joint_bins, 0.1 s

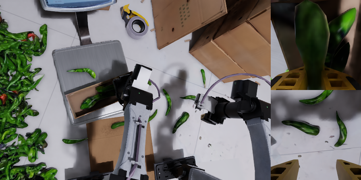R joints -22 94 76 -74 0 -82, 264 -293 227, -2 1 -100, 87 -49 -2, 45. L joints -23 111 80 -44 -14 56, 403 64 163, 33 14 -93, -91 -21 -35, 13. Camera 314 177 851, 9 -26 -96, -9 -96 25

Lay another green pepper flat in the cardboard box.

128 128 128 128 128 128 123 128 128 128 128 128 127 70
